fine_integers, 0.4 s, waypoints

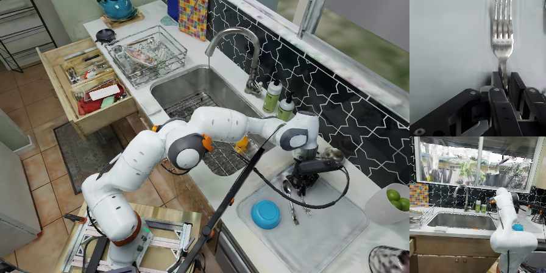R 226 -698 261, -53 -16 -83, -30 95 0, 16. Camera -243 -364 1238, 58 9 -81, 16 -99 0
22569,-69826,26100,3862,-25263,1146,1556

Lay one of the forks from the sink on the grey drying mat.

22514,-69883,26203,3866,-25202,1204,31
